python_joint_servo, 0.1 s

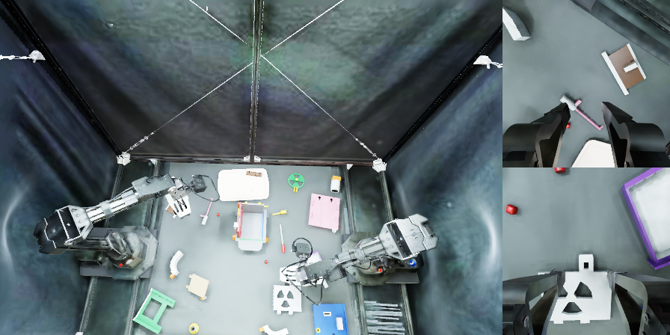R joints 17 -1 40 -2 44 112, -94 -171 53, 0 10 -100, -4 -99 -10, 46. L joints 35 -17 31 0 75 4, 146 269 170, 0 0 -100, 86 50 0, 33. Camera -212 12 1254, 44 -1 -90, 2 -100 2
right.servo_j([0.303, -0.012, 0.697, -0.040, 0.771, 1.956])
right.gripper.move(0.046)
left.servo_j([0.613, -0.303, 0.543, 0.002, 1.311, 0.072])
left.gripper.move(0.033)

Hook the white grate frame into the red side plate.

right.servo_j([0.311, 0.002, 0.689, -0.047, 0.770, 1.959])
left.servo_j([0.611, -0.303, 0.543, 0.004, 1.312, 0.072])
left.gripper.move(0.034)
